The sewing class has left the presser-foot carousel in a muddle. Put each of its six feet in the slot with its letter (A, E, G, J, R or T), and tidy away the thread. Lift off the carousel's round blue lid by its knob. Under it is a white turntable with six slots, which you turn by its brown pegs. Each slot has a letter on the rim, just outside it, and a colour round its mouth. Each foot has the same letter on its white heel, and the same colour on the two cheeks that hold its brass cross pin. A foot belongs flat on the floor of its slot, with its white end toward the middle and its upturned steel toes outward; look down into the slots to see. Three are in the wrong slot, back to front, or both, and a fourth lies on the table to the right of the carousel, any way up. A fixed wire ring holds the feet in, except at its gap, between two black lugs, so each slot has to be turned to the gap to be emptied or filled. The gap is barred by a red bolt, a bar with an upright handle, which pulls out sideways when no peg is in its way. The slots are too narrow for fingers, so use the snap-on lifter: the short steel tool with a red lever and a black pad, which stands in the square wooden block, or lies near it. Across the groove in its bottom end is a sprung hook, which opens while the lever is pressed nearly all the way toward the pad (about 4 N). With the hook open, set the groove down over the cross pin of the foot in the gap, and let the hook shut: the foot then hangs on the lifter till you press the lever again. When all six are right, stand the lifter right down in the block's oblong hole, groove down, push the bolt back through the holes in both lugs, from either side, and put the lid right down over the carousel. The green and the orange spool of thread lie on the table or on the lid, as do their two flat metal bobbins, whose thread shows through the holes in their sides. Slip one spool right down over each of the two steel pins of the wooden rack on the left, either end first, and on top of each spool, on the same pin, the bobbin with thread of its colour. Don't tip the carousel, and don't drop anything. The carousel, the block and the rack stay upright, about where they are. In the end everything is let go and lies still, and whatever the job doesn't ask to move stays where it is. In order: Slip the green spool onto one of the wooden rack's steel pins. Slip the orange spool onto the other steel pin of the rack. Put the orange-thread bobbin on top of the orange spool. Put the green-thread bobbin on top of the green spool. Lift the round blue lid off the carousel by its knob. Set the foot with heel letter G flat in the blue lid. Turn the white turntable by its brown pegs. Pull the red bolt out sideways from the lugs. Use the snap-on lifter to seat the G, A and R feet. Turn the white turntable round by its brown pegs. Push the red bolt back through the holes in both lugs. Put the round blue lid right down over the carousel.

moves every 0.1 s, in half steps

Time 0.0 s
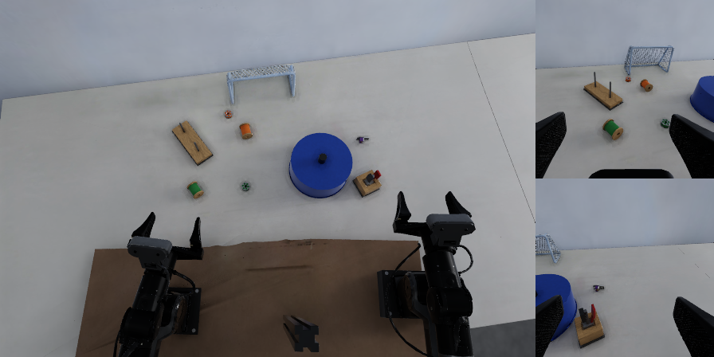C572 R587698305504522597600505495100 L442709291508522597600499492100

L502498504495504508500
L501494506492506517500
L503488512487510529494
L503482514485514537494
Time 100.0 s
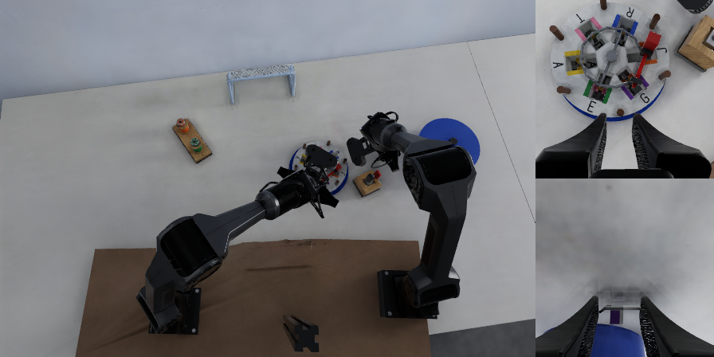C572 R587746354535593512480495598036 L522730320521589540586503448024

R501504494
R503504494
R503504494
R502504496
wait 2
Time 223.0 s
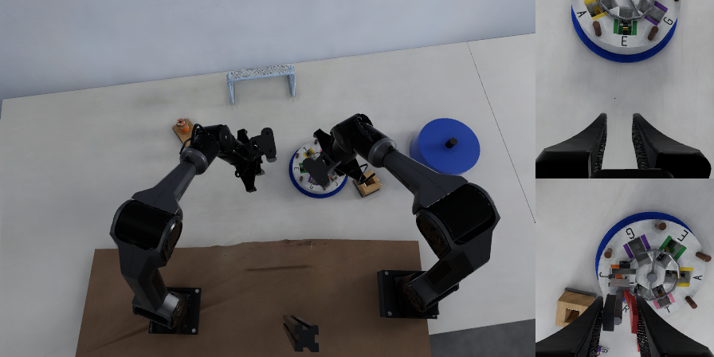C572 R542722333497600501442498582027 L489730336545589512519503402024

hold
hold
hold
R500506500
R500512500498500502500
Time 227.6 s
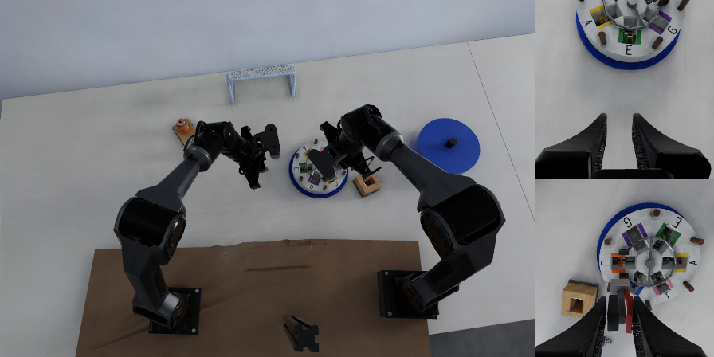C572 R546718336496600500447498585021 L492729339545588512520503402024

R562490530502514500490 L551502519
R560492527502514500490 L541506514
R566494530502514500490 L533506513
R577496535502518500490 L535506513
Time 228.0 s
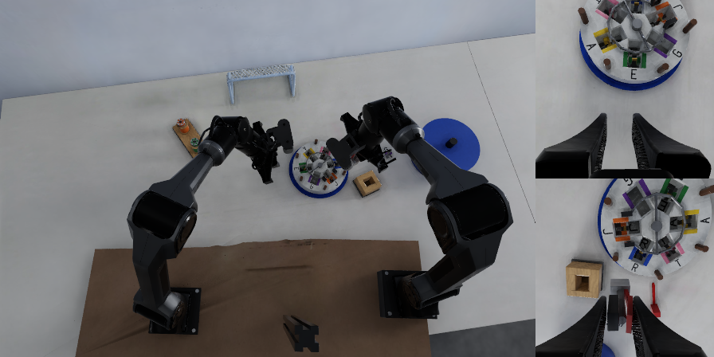C572 R557718340496600501456498590021 L499729342545589512520503402024

R560496529502514500490 L527504510
R557496531502514500490 L520504506
R563496536502516500490 L516506505
R575496541502518500490 L516506505
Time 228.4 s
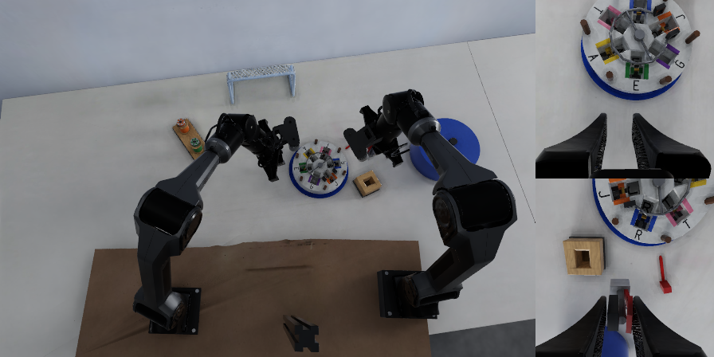C572 R569719345497600501465498594021 L502729343545589512520503402024

R559496531502514500490 L514506505
R558496529502514500490 L508504503
R556496529502514500490 L504504500
R558496529502514500490 L504504500
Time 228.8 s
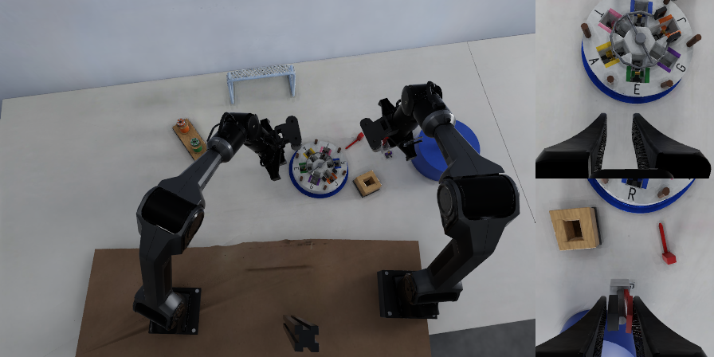C572 R579719350497600502474497596021 L503729343545589511520503402024

R550496524500512500490 L504504500
R540494520500508500490 L504504500
R525492514 L502504500
R517500510500502502490
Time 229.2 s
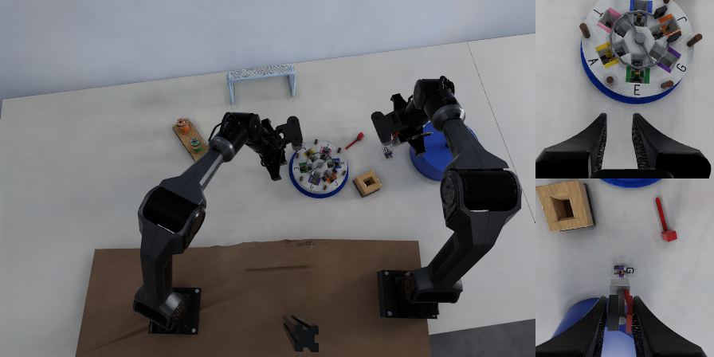C572 R585720352498600502479497598021 L504730344544589511519503402024

R511506507
R511510507500502502490
R509508509
R507506509
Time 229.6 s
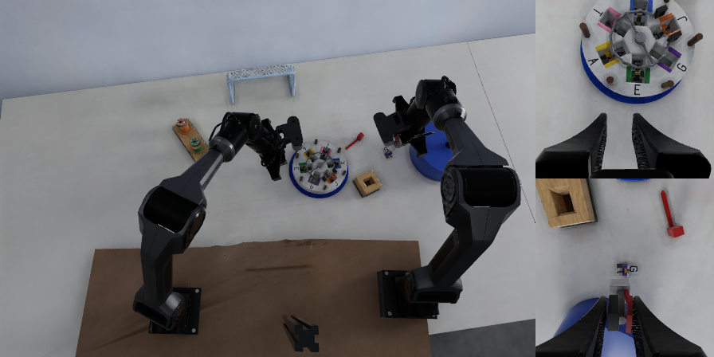C572 R587722352498600500480499598021 L504730344544589511519503402024

R503508508
R501510508
R499508506
R500506502
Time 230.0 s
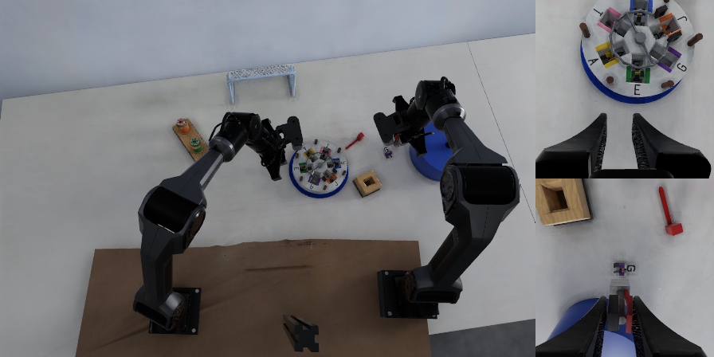C572 R587724353498600501480498598021 L504730344544589511519503402024

hold
hold
hold
hold
R500510504
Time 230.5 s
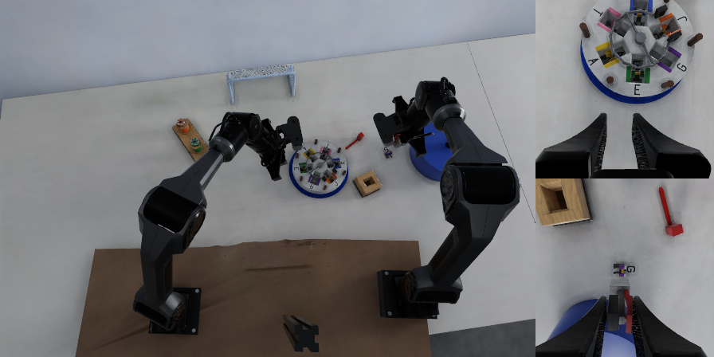C572 R587724353497600501480498598021 L504730344544589511519503402024

R499518506
R499524506
R499522506502500500490
R500516504
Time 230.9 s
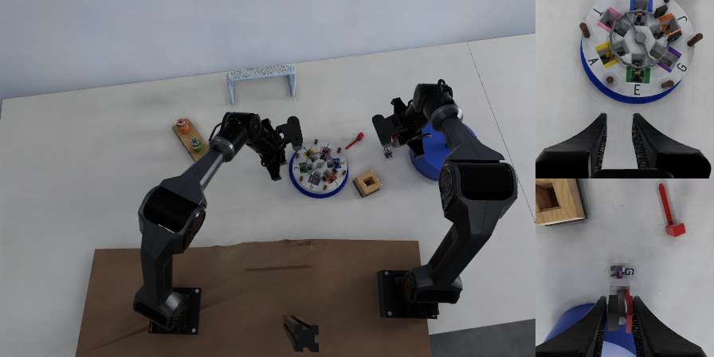C572 R587728354497600502480498598021 L504730344544589511519503402024

R500514504
R500514502
R500514502
R498512500
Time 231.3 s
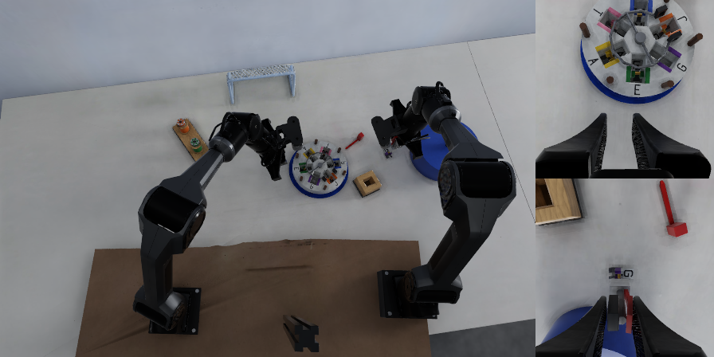C572 R587730354497600502480497598021 L504730344544589511519503402024

R498510500
R498506500
hold
hold
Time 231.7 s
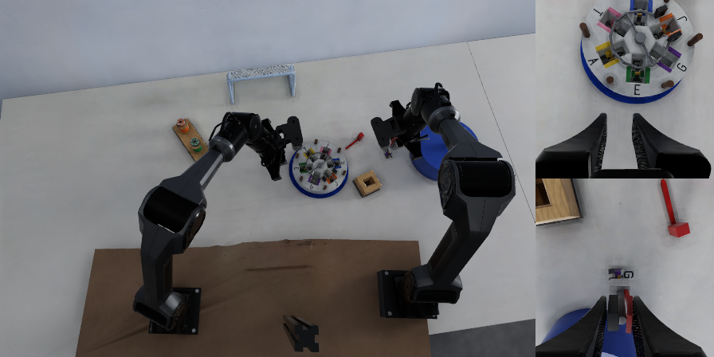C572 R587731354497600502480497598021 L504730344544589511519503402024

hold
R498504500
R498506500
R498510500
R498512500
R498512500500502502490
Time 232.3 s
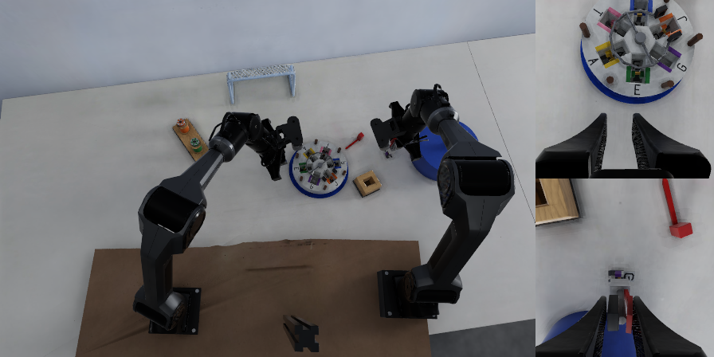C572 R587733354497600502480497598021 L504730344544589511519503402024

R498512500
R498512500
R500514500
R500510500
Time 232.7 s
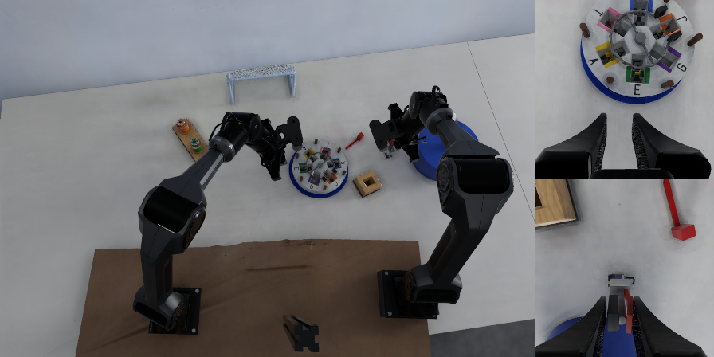C572 R587734354496600502481497598021 L504730344544589511519503402024

R500504500
R500504500
R500504500
R500504500
R500504500
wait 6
R500502500498502500514
R500502500498502500505
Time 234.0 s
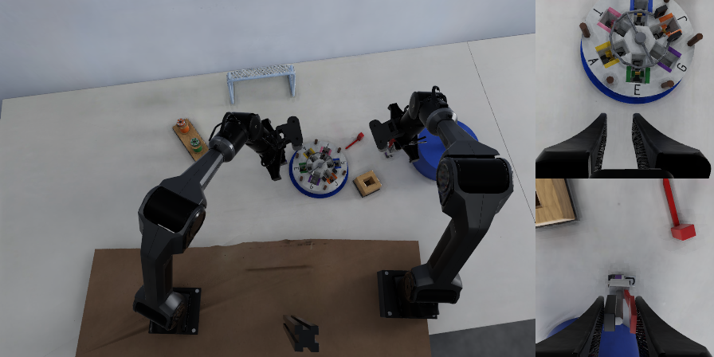C572 R587735354496600502481497598027 L504730344544589511519503402024

hold
hold
hold
hold
hold
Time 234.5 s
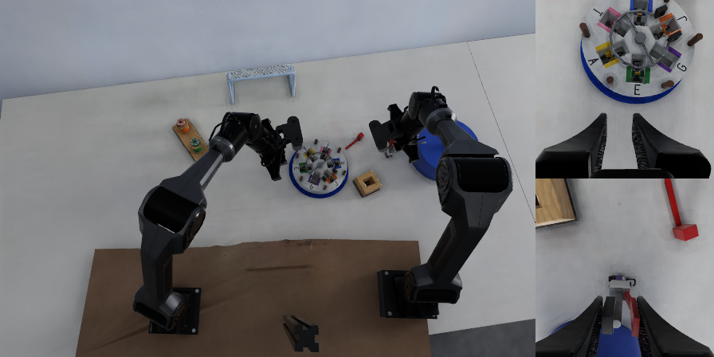C572 R587735354496600502481497598028 L504730344544589511519503402024

hold
R500496502
R500488502 L527500514
R500480502 L546500526
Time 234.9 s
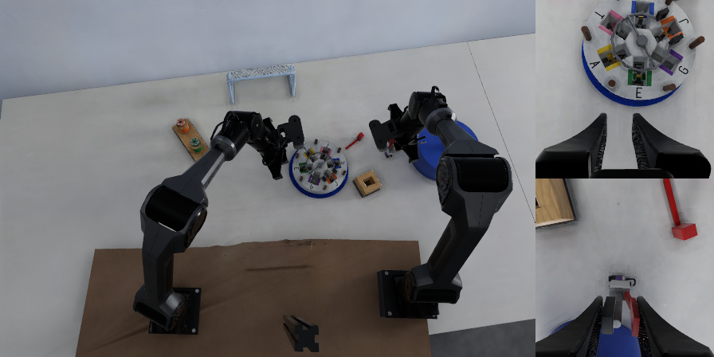C572 R587735354496600502482497598028 L506730345544589511519503402024

R500474502 L555498531
R500476500 L542498522
R500464502 L521498512
R502458502 L506500505
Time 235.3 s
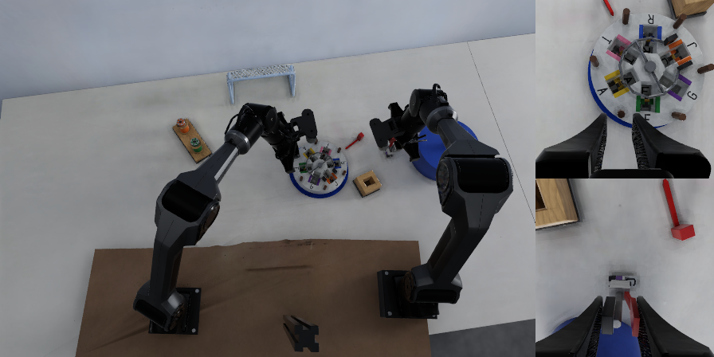C572 R587733354496600501482499598028 L512730348544589510518502402024

R502454502
R502458502
R502462502
R504466500
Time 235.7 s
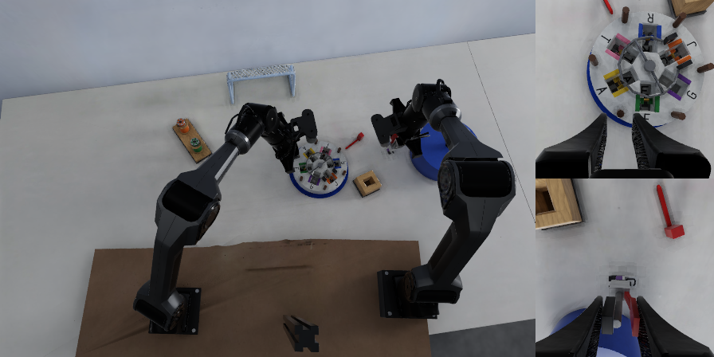C572 R586728354496600501481498598028 L512730348544589510519502402024

R504468500
R504468500
R504468500
R504474500
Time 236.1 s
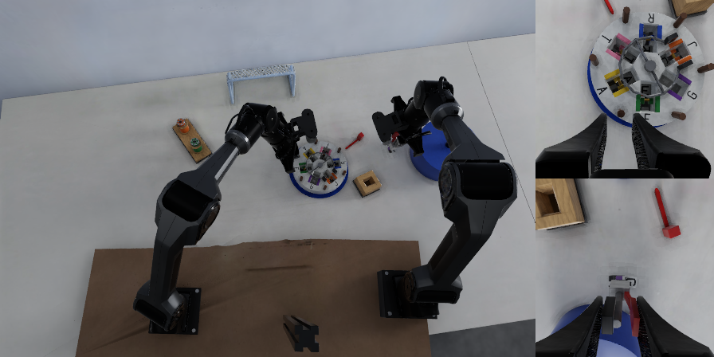C572 R586726354495600501481498598028 L512730348544589510519502402024

R506480501
R506482501
R506484501
R506484503
R506484503
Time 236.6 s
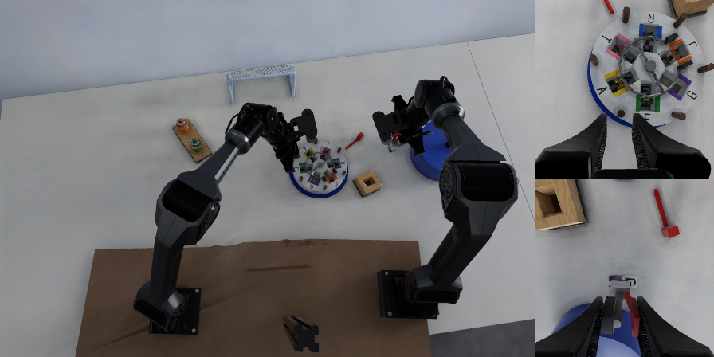C572 R586725354495600501481498598027 L512730348544589510519502402024

R506488503
R504492500
R502496500
hold
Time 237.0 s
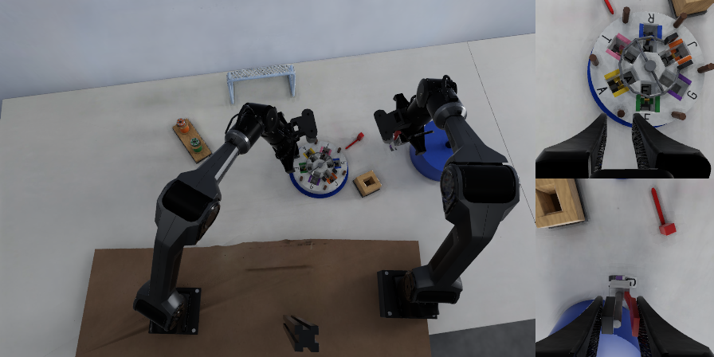C572 R587723354496600502482497598027 L512730348544589510519502402024

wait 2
L510524501
L518550502
L516544499502498500500
L510530495502496498500
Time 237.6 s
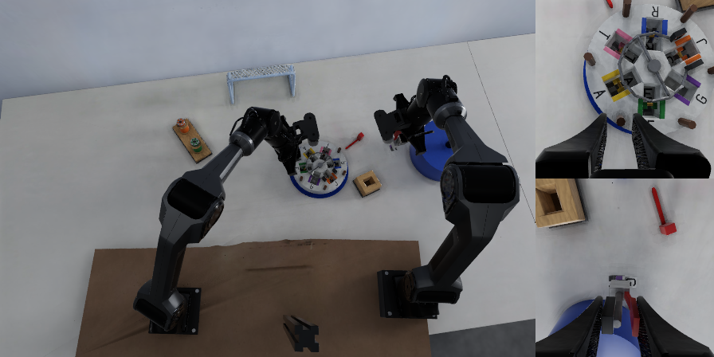C572 R587723354496600502482497598027 L514735348543590510519502402024

L505512470502486498500
L500502452502474498500
L505494448502464496500
L509492449502462496500
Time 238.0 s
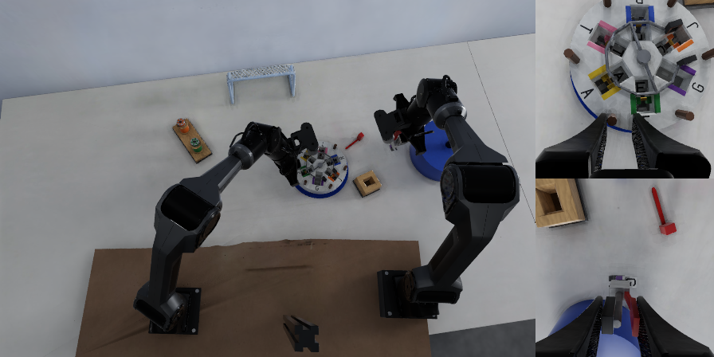C572 R587723354496600502482497598027 L512737341540590516533502406024

L514492453503460494500
L518492457503460494500
L522492460503458494500
L523492462502458496500
